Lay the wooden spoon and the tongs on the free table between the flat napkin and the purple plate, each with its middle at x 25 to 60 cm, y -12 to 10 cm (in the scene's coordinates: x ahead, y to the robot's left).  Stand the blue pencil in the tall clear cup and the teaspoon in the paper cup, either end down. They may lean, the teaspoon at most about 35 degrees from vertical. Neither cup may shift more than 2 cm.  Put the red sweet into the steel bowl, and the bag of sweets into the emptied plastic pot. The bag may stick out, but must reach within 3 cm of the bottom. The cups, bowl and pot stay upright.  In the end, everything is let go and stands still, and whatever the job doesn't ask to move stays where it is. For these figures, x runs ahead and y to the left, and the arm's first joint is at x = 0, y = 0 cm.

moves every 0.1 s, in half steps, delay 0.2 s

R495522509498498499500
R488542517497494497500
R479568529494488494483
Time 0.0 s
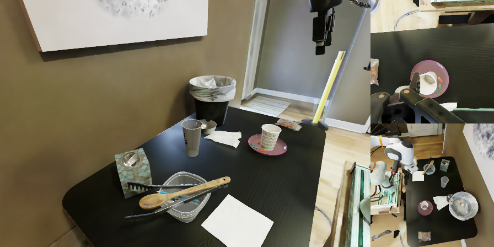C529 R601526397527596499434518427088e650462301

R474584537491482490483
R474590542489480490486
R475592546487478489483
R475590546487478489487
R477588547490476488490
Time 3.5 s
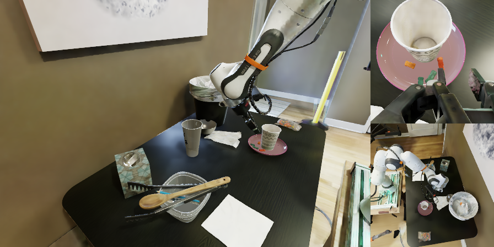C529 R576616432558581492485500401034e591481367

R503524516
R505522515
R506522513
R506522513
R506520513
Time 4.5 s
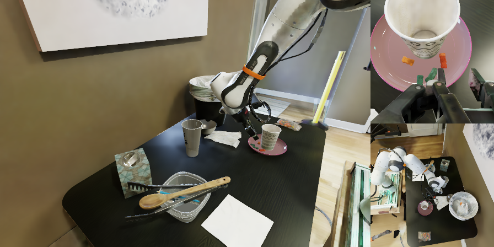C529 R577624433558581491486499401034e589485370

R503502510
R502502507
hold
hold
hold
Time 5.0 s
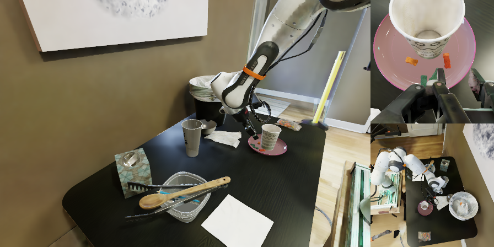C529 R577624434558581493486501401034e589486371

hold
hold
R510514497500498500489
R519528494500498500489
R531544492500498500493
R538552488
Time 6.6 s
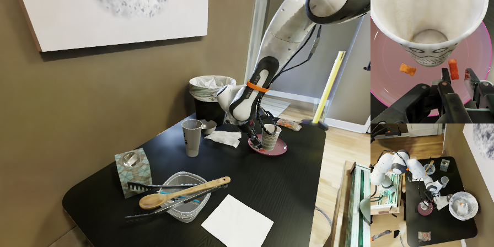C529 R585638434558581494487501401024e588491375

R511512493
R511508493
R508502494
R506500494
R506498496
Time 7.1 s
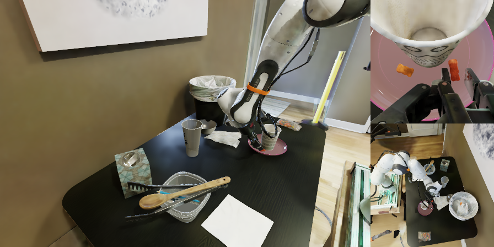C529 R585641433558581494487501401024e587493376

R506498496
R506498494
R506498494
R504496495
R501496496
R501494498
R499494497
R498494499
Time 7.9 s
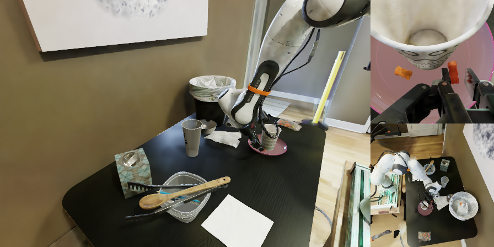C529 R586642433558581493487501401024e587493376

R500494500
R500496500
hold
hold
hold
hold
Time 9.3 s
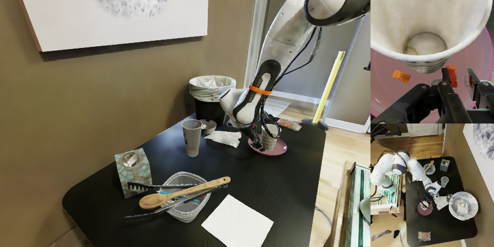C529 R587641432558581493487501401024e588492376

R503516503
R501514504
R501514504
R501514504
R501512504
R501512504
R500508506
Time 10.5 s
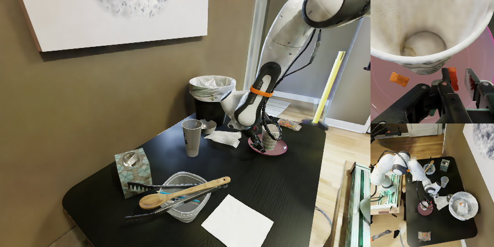C529 R588644432558581493487501401024e587493377

hold
hold
hold
R501500498498500499476
R501500498498500499476
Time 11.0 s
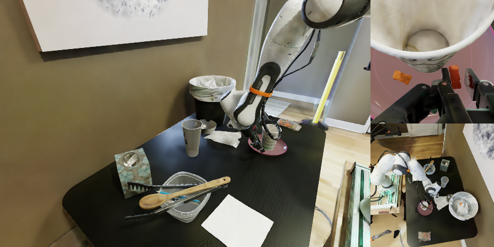C529 R588644433558582494487502401024e587494377

R501500496498500499479
R501500496498500499488
R501498496498500499491
R501498496498500499492
R501500498498500499492
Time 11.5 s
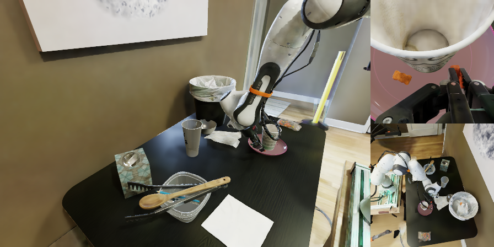C529 R588644433558581494487502401008e587494377

R499500497
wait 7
R492482499
R483466500
R471440503
R464416504
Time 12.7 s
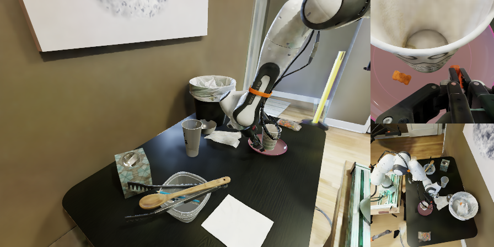C529 R588644433559581493487501401008e587493377

R450384508
R441362511
R441374515506512506493
R445394516511524510493
R455424518516536514493
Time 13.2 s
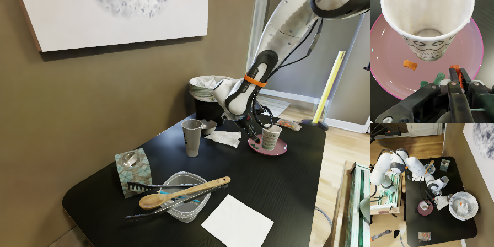C529 R580629435559581493487501401008e588488373

R463444521522544514493
R466456524524548515493
R467460526525550513493
R464462530526552516493
R461464533526552516493
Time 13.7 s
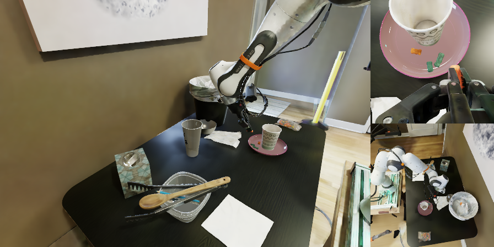C529 R569617438549586489466507406008e591483370

R458466534528554516493
R457468538528554516493
R456472539528552516493
R455476541528552516493
R455480541528552516493
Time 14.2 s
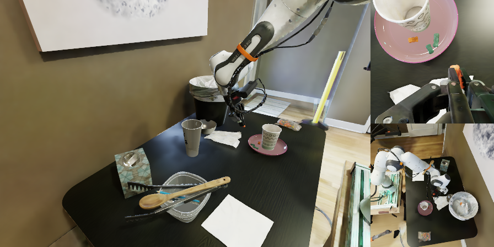C529 R561612443538592488439515422008e592482369

R455482541528554516493
R453486543528554516493
R453488543529554515493
R450492544529552515493
R450494544529552515493
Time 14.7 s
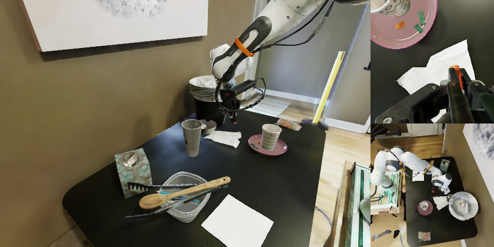C529 R552609448526596491419517444008e592482369

R448496545529552515493
R450498546529554515493
R449500548528554516493
R449500548528552516493
R451500548526552516493
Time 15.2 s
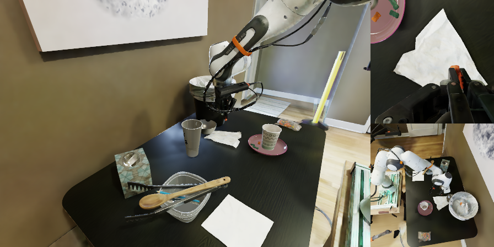C529 R542608454515599499405515473008e591483369

R451498548526552516493
R450498550526554516493
R450498550528554516493
R450498550528554516493
R448498549526552516493
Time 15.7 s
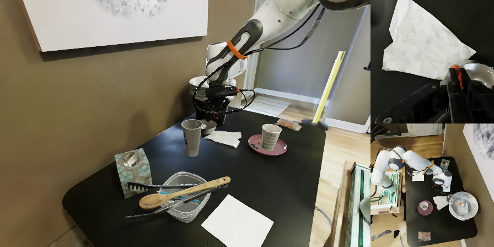C529 R531608461506599511400505508007e587485368

R451500548526552516493
R453502549526552516493
R463516549523542513493
R473528546518530509493
R483532543514522507493
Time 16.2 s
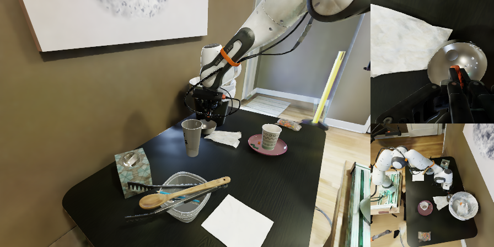C529 R522608467503597524407494537007e581489366

R490526539511514506493
R494520534509510505493
R496516528508508503493
R497512526508506503493
R498512525505506504493
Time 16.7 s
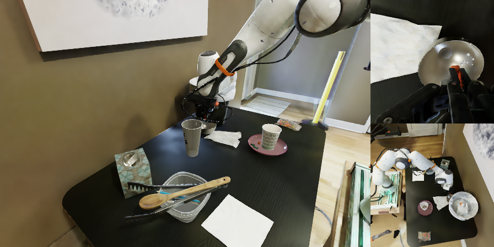C529 R519614471503596528411490545007e576495368

R499514525505506504493
R500514523505506504493
R500512523505504504493
R499506521505504504493
R498500518505504504493
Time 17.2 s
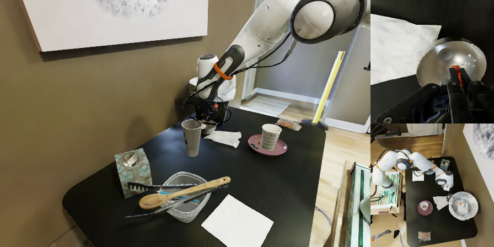C529 R519618473503596528412490546007e575498369

R496496516505504504493
R497496514505504504493
R497496514505504504493
R500498511505504504493
R501498509
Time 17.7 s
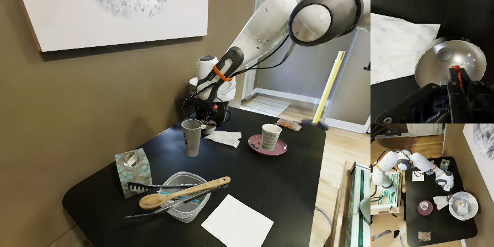C529 R519618474503596529412489546007e575499369

R502500505
hold
hold
hold
hold
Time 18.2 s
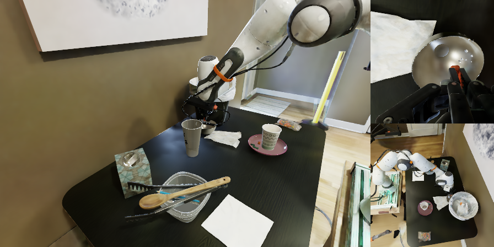C529 R519618475502595531413487547007e575499370

R501518504
R500536511
R501558520501502498493
R499568527
R497556526
R492550527
R491542526
R488534521
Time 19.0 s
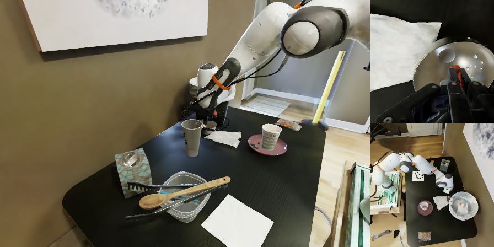C529 R520628477504595531413488548007e573506372

R489532519
R490528516
R489526513
R490518509
R489518507
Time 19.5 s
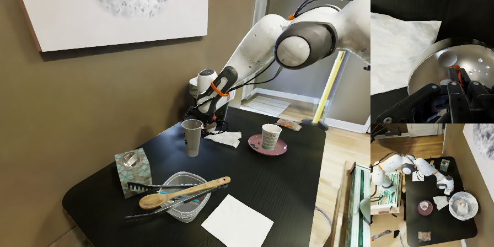C529 R520634480504595532413488548007e572512375

R489518507
R491520507
R491520507
R492514506499502504515
R490510503499502504515
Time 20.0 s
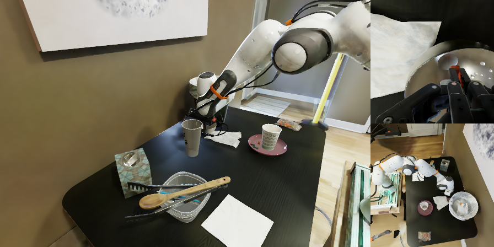C529 R520637482504595532413488548007e572515376

R490504503497500503514
R491502501497500503506
R491502501
R494502500
R494504498
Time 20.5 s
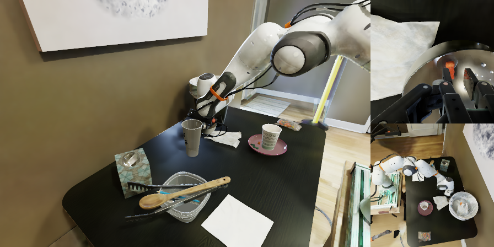C529 R520638482504595532414487549022e572517376

hold
hold
hold
hold
hold
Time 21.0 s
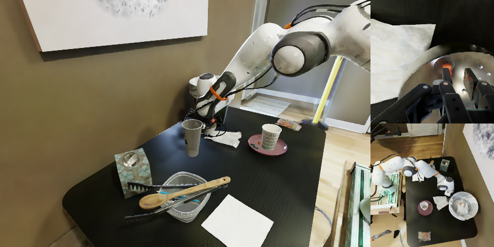C529 R519638482503595531414486549022e572517377

hold
hold
hold
R501474492
R501450485
R500408470
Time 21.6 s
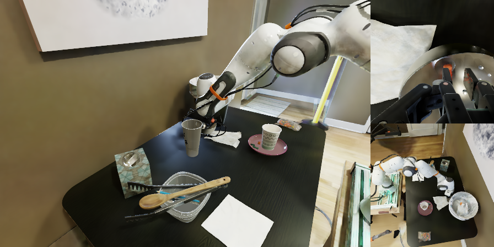C529 R519638482503595531414487549022e572516377

R502372452
R513362428499492496500
R526366409498486493500
R542394396497472490509
R552422389495460490509
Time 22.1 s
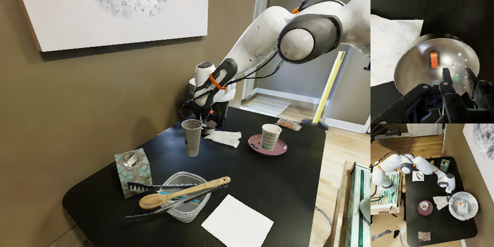C529 R515623480501595532413485547022e574507373

R559442387494452487513
R556452386495448490506
R550456384496446492511
R546456383496446494506
R544456382496446494512
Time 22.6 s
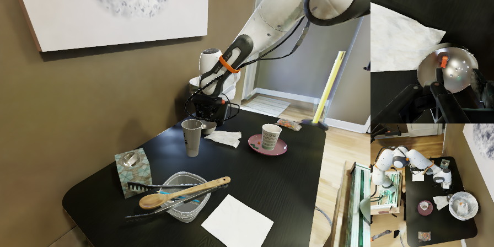C529 R520610465500596528403493524038e580489365

R541456385498446495506
R539456386497446497511
R534460387497444497505
R532464388497444497500
R529466389499446496500
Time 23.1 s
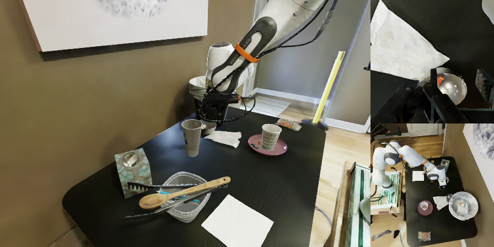C529 R523605448497597524400498493051e588477358

R525470390499446496500
R520472390499446496500
R516474391499446496500
R515478393499446496500
R514480395499446496500
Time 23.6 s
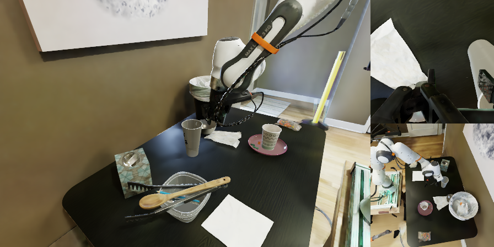C529 R524601428493598518410502456055e597469351

R514480395498446495500
R516480395498446495500
R516480395498448493500
R517480393496448494500
R515480393496450494500
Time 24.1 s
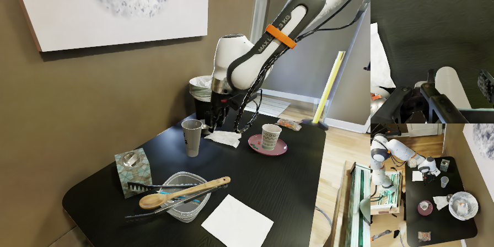C529 R522599409492599513432504427055e602464345

R513480392496450494500
R513480394496450494500
R511480393496448494500
R511480393496448494500
R512482396496448494500
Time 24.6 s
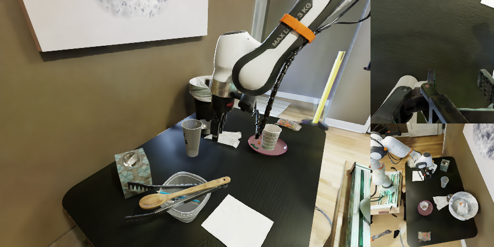C529 R521597391494600507461504408055e606462339

R512482396496450494500
R511482398496450494500
R511482404498454495500
R513486428499466497500
R513488439499470497500
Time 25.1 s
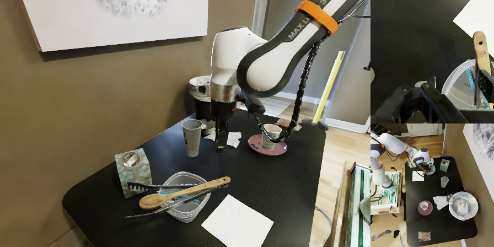C529 R519595372497600502495502400055e609460333

R516490450499474497500
R514492454498476499500
R513492458498480499500
R513500469498488499500
R516504480499494502500
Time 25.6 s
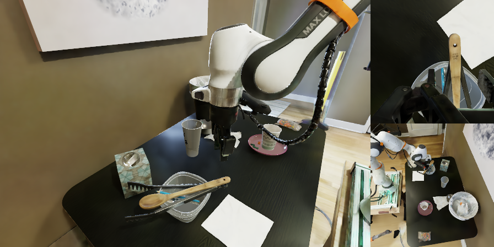C529 R519594361500600501515501401055e610459330

R515510488
R513514492
R510518491499500502500
R505520491
R503518492
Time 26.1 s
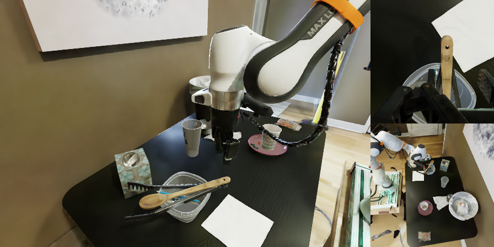C529 R520595358502600500520499402055e610459330

R501514496
R501508498502502507500
R499506497502502507500
R501504498502502507500
R501504498502502505500
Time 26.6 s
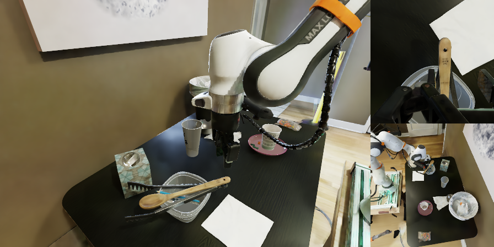C529 R520597358503600499521499402055e609460330

R503504497
R503500497
hold
R504496501
R503494503
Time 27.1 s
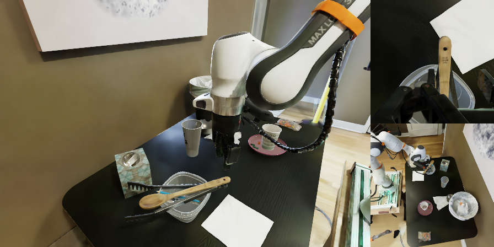C529 R520598357501600500521500402055e609460330

R501494503
R502496501
hold
hold
hold
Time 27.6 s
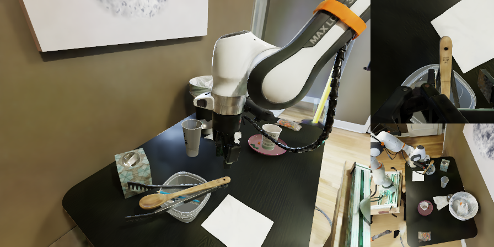C529 R520598358500600500520500402055e609460330

hold
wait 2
R501518503500498500487
R503538503500496500487
R504566508500494500490
R503584510500492500500
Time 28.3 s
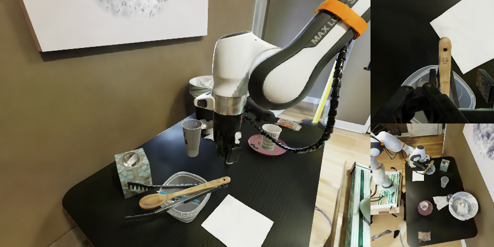C529 R521598357500600500520500402048e609460330

R500576511500492500500
R496572511500494500500
R494562511500494500500
R492552510
R493548508
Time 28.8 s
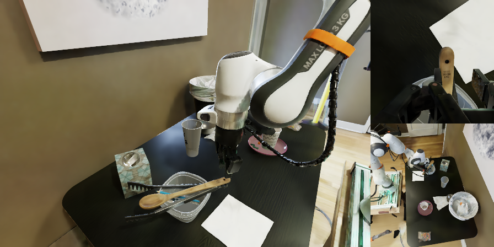C529 R522609358500600500521500402042e603462334

R491542507
R491538507
R489532507
R489530507
R488528504
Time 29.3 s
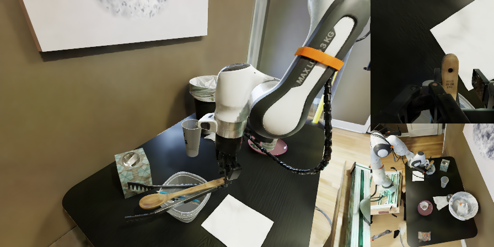C529 R523615358500600500522500402042e598464337

R488530504
R488528504
R487524506
R487520506
R485514505
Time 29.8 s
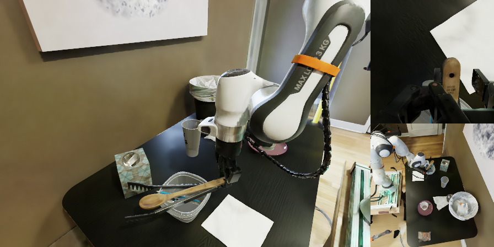C529 R523618358500600500522500403042e596465338

R485512505
R485512505
R485512505
R488512504
R490510503
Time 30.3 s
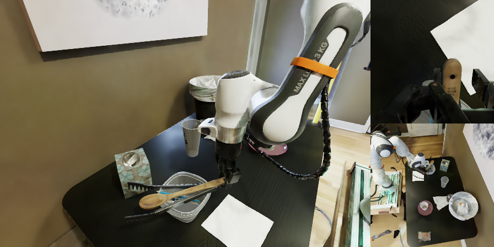C529 R523619358500600500523500403042e595466338

R495506502
hold
hold
hold
R503496499
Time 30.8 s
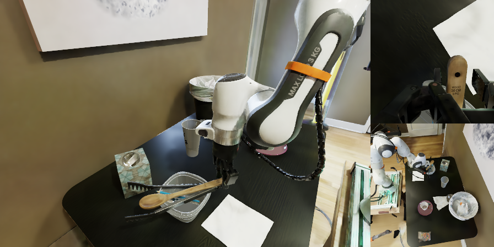C529 R521621359500600500523500403042e593467339

R503496499
R503496499
R503496499
R503496499
R503496499
R503496499
R503496499
R503496499
R503496499
hold
R504500499
R505500498
R505500498
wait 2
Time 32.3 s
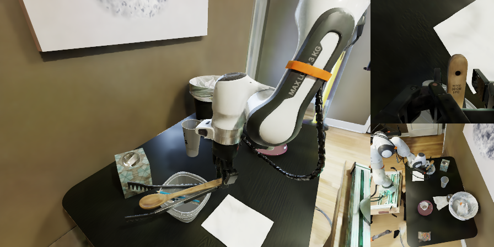C529 R521620359500600500523500403042e593467339

R500500500500500500460
R500500500500500500460
R500500500500500500462
R500500500500500500471
R500500500500500500478
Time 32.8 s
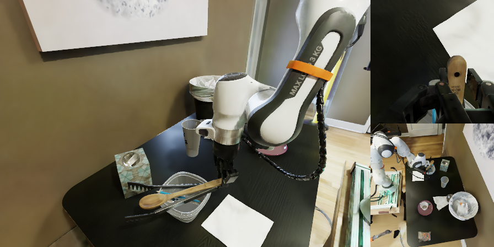C529 R522620359500600500523500403026e594467339

R500500500500500500478
R500500500500500500478
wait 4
R500484500
R500470500
R500436500
R503408499
R523392502498506499490
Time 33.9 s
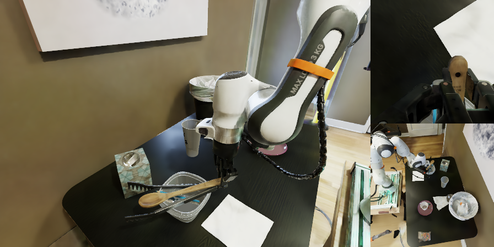C529 R521619359499600500523501403022e594466339

R542386507498512499490
R571424515497520501490
R591462518497526503490
R600494519497530503490
R601512521497532503490
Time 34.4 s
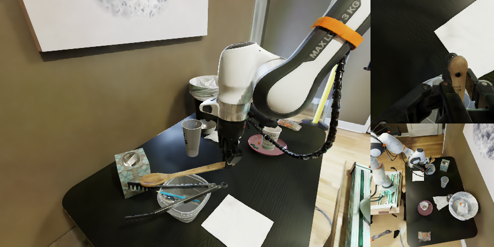C529 R526602361500600501515501401022e609460331

R594516523499534504490
R589516525500536506490
R585518530502538507490
R583520534501538509490
R578522537501538509490
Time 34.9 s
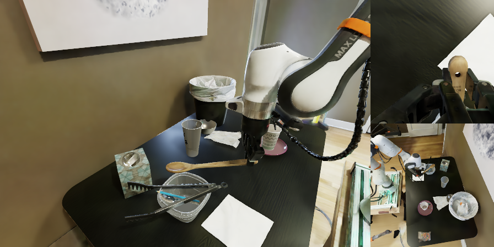C529 R545605365501600501495501400022e618458328

R574526543502538507490
R570528548502538507490
R565530551502536507490
R561536556502536507490
R557544561502536505490
